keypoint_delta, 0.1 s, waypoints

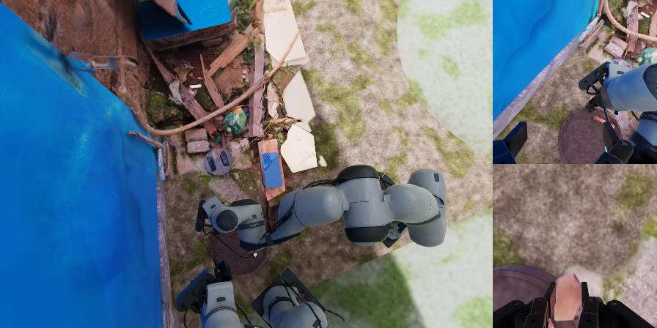R -124 1295 -66, -19 98 -2, 14 5 99, 32. L -124 928 -210, -30 88 36, 73 -3 69, 88. Camera 1429, 0 99 13, 100 0 0

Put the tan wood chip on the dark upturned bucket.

R517491451507503530492498468
